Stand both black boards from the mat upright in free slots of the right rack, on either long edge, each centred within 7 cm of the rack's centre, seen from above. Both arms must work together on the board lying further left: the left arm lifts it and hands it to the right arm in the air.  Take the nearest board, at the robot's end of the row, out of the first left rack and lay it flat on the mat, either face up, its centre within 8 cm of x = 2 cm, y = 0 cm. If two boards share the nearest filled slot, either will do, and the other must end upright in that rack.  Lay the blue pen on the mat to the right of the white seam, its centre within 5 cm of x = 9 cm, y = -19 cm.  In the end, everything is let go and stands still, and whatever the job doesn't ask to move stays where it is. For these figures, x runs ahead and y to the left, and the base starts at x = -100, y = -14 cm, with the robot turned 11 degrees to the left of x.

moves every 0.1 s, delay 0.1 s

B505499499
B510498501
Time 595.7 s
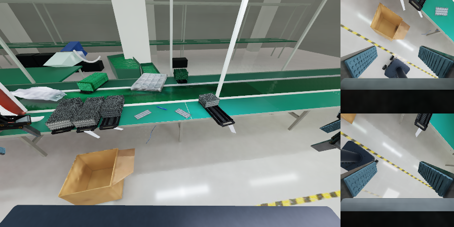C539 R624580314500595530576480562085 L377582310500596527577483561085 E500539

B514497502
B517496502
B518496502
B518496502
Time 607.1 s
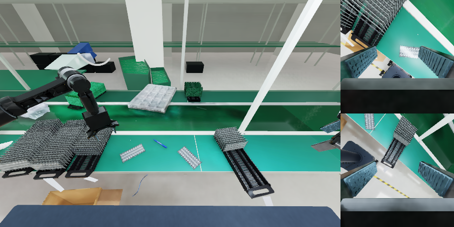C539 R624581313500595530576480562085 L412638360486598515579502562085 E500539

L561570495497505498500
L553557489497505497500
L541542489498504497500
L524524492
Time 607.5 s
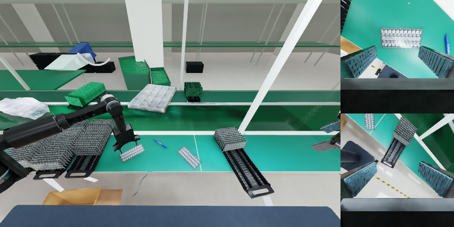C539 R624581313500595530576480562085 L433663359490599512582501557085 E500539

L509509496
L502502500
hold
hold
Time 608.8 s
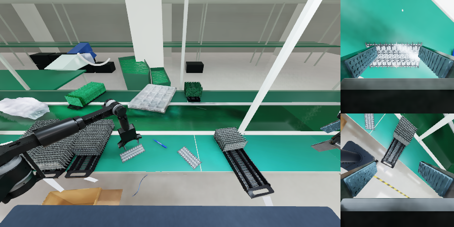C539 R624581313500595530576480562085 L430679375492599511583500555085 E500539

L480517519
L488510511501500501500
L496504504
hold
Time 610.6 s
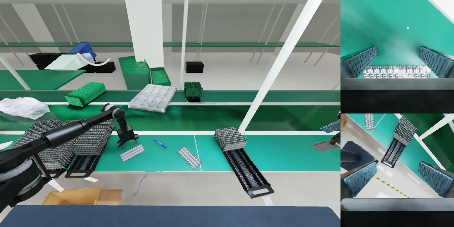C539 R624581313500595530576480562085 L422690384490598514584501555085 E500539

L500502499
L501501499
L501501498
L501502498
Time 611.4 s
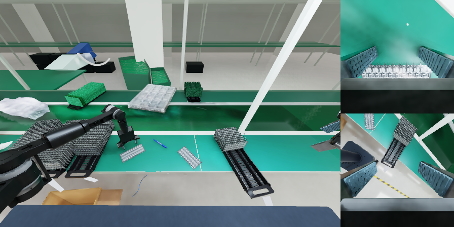C539 R624581313500595530576480562085 L423691383490598514584501555085 E500539

L500501499
hold
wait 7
L501500498
L501500498
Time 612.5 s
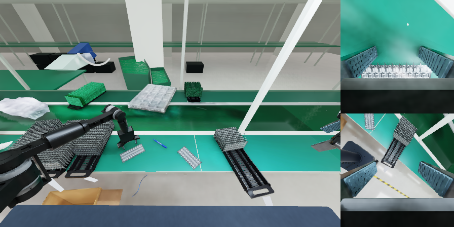C539 R624581313500595530576480562085 L423691383490598515584501555085 E500539

L502501495
L504501493
L505500492
L505500491
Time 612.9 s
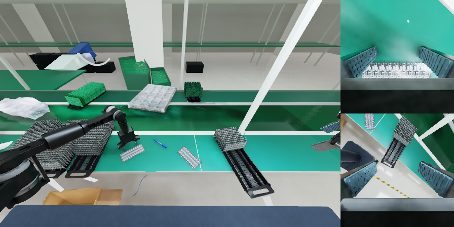C539 R624581313500595530576480562085 L424691381489598515583500555085 E500539

L505501491500502500500
L505500492
L504500492
L505501491
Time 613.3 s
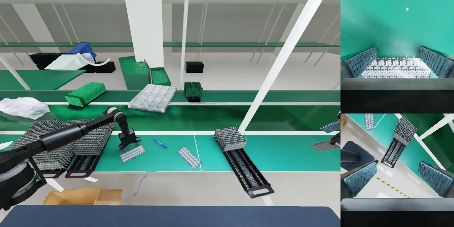C539 R624581313500595530576480562085 L426691378490598515584500554085 E500539

L505500491500501500500
L504500491
L504501491500502500500
L505500492
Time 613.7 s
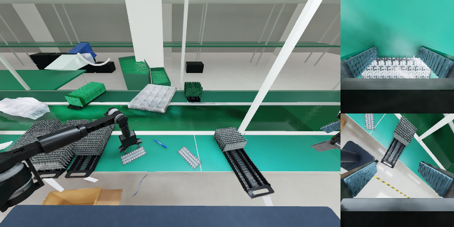C539 R624581313500595530576480562085 L429691374490598516585500552085 E500539

L505500491
L505501491500501500500
L504501492
L504500491500501500500
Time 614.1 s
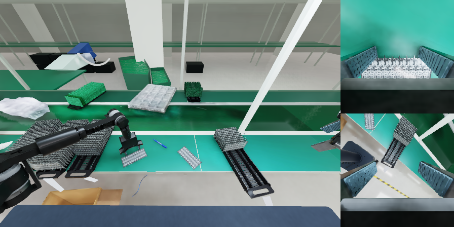C539 R624581313500595530576480562085 L431691371490598516587500550085 E500539

L504500490
L504501491500501500500
L504501492
L505500491500501500500
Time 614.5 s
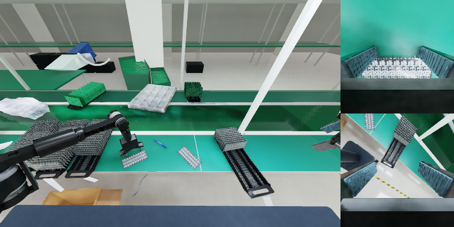C539 R624581313500595530576480562085 L433691367491598517588500548085 E500539

L505500490
L504501490499501500500
L504500491
L505500491
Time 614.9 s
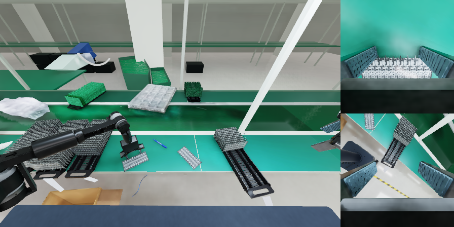C539 R624581313500595530576480562085 L435691364491598516588500548085 E500539

L505501491500502500500
L505501491
L504500491
L504500490500502500500
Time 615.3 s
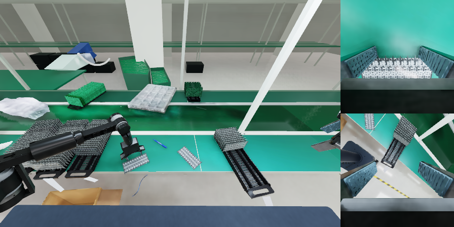C539 R624581313500595530576480562085 L437691361491598516589500546085 E500539

L504500490
L504501490
L505501490500501500500
L505500491
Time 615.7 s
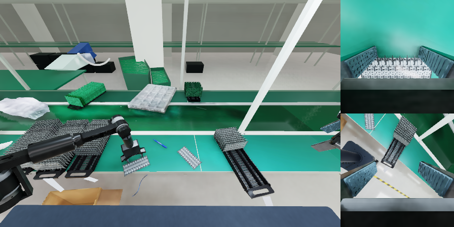C539 R624581313500595530576480562085 L438691357492598517590500544085 E500539

L503500492500501500500
L502501494
L500498497
L500494499
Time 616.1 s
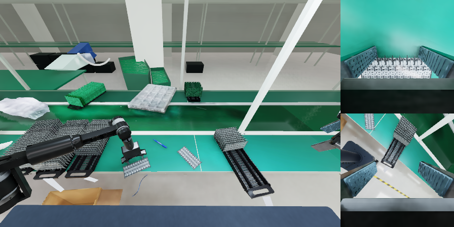C539 R624581313500595530576480562085 L440691354492598517591500542086 E500539

L504485493500500500491
L507477486500500500491
L512470475500500500476
L515465466500500500483
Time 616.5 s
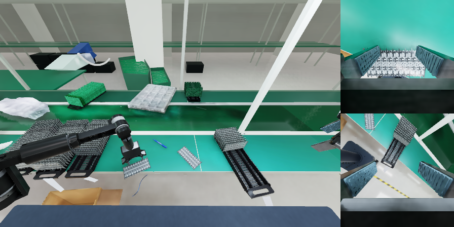C539 R624581313500595530576480562085 L442685350492598516590500543076 E500539

L515463465500501500473
L516463465500501500486
L509478480500500500491
L502495496
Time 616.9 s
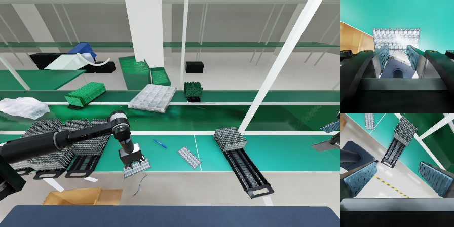C539 R624581313500595530576480562085 L449670335492598516590500543040 E500539

hold
hold
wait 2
L499502497499499500500
L495506490495495500500
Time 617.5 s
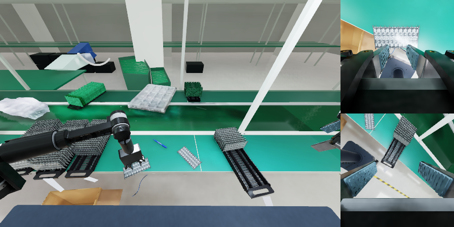C539 R624581313500595530576480562085 L450668333493599515591500543039 E500539

L490510480490490498500
L487513471485485497500
L487513463481480497500
L489510458479477496500
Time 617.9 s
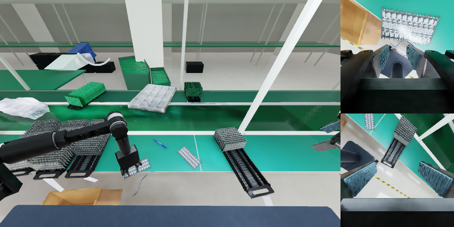C539 R624581313500595530576480562085 L446673324494600497581506558039 E500539

L491506456477475495500
L495500457475473495500
L499493461474472494500
L503486466474472493500
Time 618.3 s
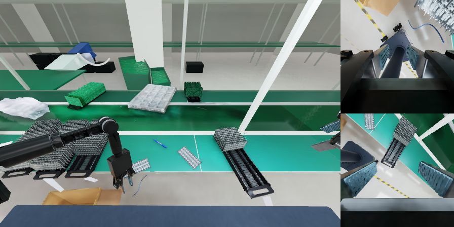C539 R624581313500595530576480562085 L443674305510592462555527579039 E500539

L505481475474472494500
L505478485476473494500
L505476494478474494500
L504476501480477494500
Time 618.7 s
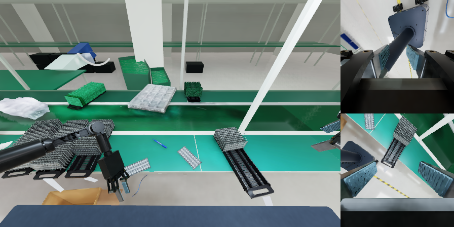C539 R624581313500595530576480562085 L445666295539571441524554581039 E500539

L501479506484480495500
L500482508487484496500
L499487507491488496500
L499492504495493498500
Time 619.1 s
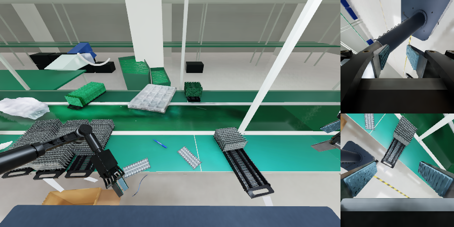C539 R624581313500595530576480562085 L445658297559555440508569572039 E500539

L499497502498498500500
hold
hold
hold
